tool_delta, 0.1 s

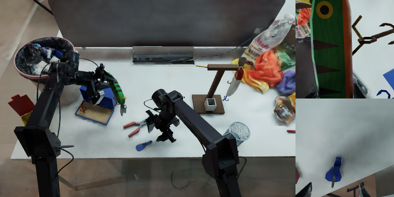R 30 809 360, -32 93 -18, 60 5 -80, 49. L -149 659 536, 81 53 25, -52 85 -11, 35. Camera 867, 1 82 57, 100 -1 0

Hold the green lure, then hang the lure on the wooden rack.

R494505476503503445503 L500500500500500500465
